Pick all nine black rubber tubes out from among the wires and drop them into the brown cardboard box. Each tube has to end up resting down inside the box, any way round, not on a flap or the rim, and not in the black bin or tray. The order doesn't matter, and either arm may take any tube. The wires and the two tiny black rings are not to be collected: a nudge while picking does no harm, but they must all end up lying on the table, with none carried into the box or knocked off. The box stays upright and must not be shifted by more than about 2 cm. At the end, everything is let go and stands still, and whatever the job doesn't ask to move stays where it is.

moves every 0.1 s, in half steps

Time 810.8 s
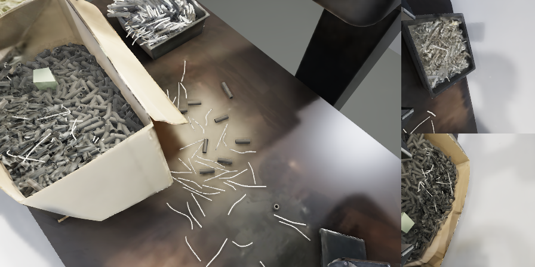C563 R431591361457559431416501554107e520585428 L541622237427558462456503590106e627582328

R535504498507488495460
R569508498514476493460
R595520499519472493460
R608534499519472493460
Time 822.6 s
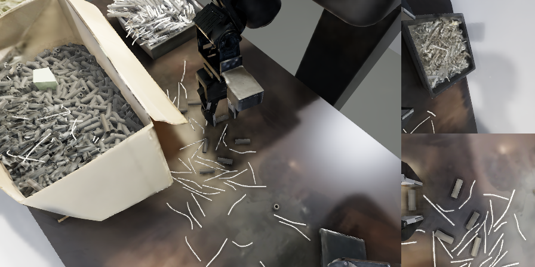C563 R511652338510597477409500459043e509587424 L541622237427558462456503590106e627582328

R503516503e532500508
R507512504
R503506503500500500460
R502504501500500500460
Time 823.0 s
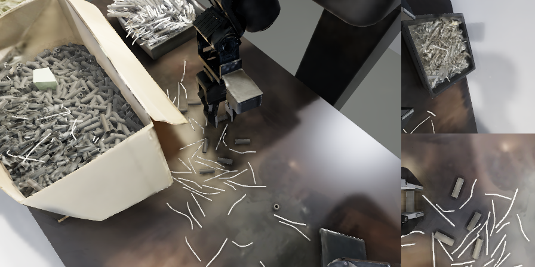C563 R511654338510597477409500459031e513587425 L541622237427558462456503590106e627582328

R503502503498500499468
R504502501498500499470
R503500503500500500470
R502500501500500500470
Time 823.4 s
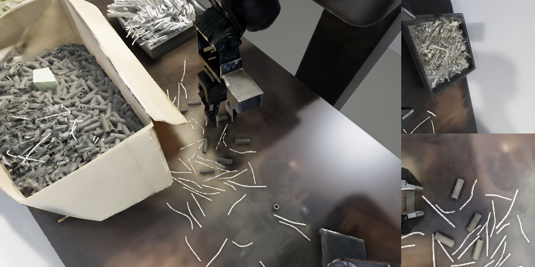C563 R512654338510597476409500459030e513587425 L541622237427558462456503590106e627582328

R502486501
R500472500
R498456499
R497446497
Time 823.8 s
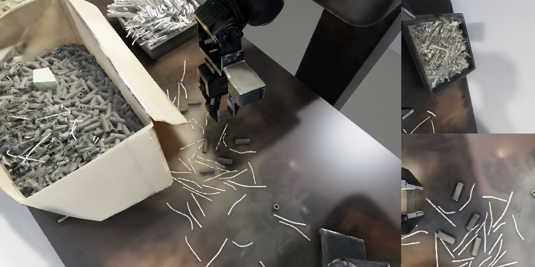C563 R512648339511597477409501459030e511587425 L541622237427558462456503590106e627582328

R497464495e501502496
R497488495e514502499
R504502501
hold
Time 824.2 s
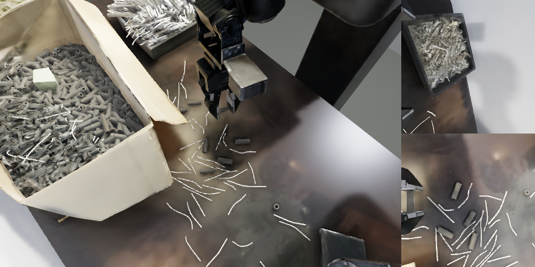C563 R512645338510597476409500459030e511587425 L541622237427558462456503590106e627582328

hold
hold
R481470497498492499490
R463438495497486497490
R432414488493482502490
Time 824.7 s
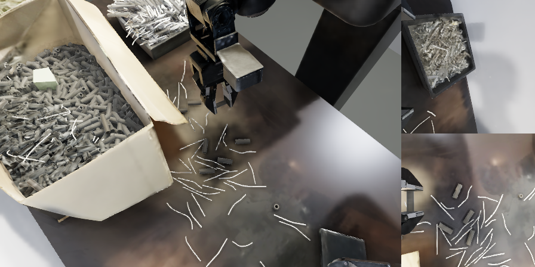C563 R510639338514596477411502454030e506586425 L541622237427558462456503590106e627582328

R423406486493482502490e432486498
R412404484493482502490e431482495
R411410485493484499490
R399414483493484502490
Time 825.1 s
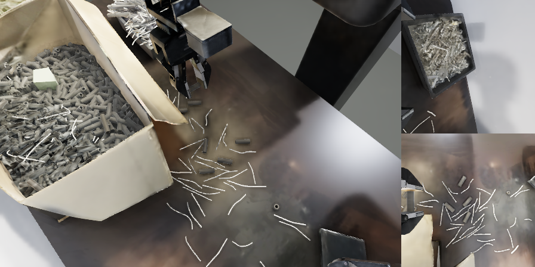C563 R494620336521595476419503441030e490582424 L541622237427558462456503590106e627582328

R395418482492486504490
R402436483492488504490e412454499
R414452488495490503490e421452501
R415458489496490505490
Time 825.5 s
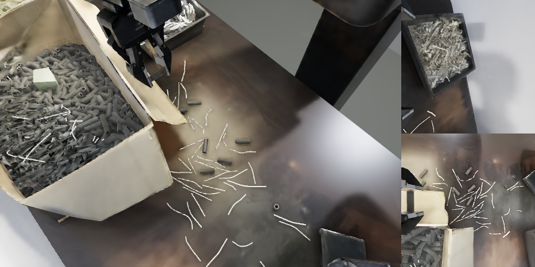C563 R480609334524594475425502434030e476575424 L541622237427558462456503590106e627582328

R442472491497494503490
R441482492499496502490e461468504
R435488493498490499490e454460506
R411482491497492503490
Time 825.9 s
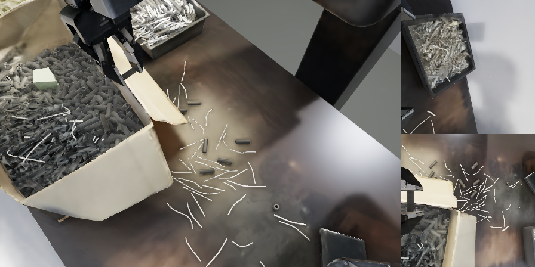C563 R467605332528593475430501428030e468569424 L541622237427558462456503590106e627582328

R437486494
R445506494497496500490
R441526492498490499490e473472504
R427534494498490499490e469468500
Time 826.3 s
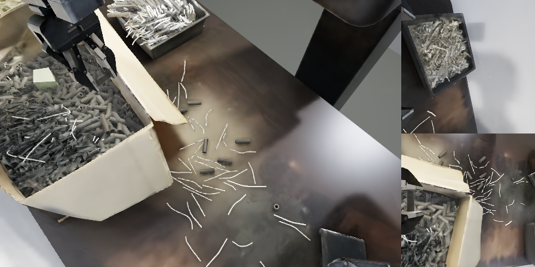C563 R456608330530592475435501424030e464566424 L541622237427558462456503590106e627582328

R447518498500494503490
R470534498499494502490
R484556497497490497490
R486566501498490496490
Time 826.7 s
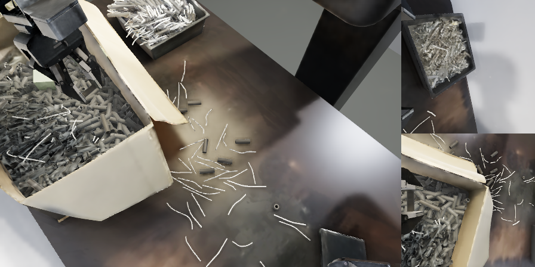C563 R450615329531592475439499421030e463564423 L541622237427558462456503590106e627582328

R497558503498488496490
R507550504499484494490
R506534502501490496514
R501516498500498500514
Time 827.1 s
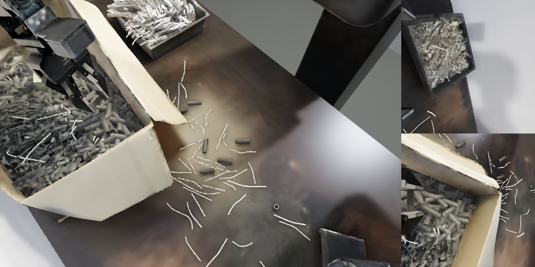C563 R450625330536591478446501416035e464565422 L541622237427558462456503590106e627582328

R500486497499500502513
R503468500
R508436506
R513410513
